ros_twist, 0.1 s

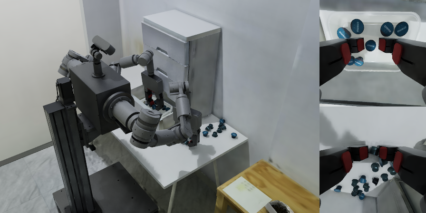R 471 -176 12, 10 3 -99, -29 96 0, 11. L 514 238 46, 13 1 -99, 4 -100 -1, 34. Camera -550 -1267 1316, 49 67 -56, 81 -59 0

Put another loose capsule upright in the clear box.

right_twist: {linear: {x: -0.009, y: -0.001, z: 0.081}, angular: {x: 0.00, y: 0.02, z: -0.02}}
right_gripper: {position: 0.002}
left_twist: {linear: {x: -0.007, y: 0.004, z: 0.007}, angular: {x: 0.00, y: 0.00, z: 0.00}}
left_gripper: {position: 0.051}
